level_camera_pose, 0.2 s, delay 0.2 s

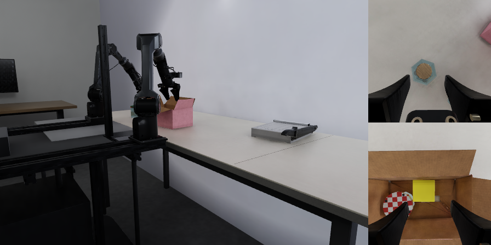R -66 119 1390, 25 94 24, 69 0 -73, 72. L -261 144 1758, 50 86 -8, -13 -2 -99, 59. Camera 271, 0 18 98, 100 1 0
R484530597525594524569500427072 L435536689550586492487498401059

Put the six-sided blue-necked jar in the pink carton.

L439541690550586494487500401060
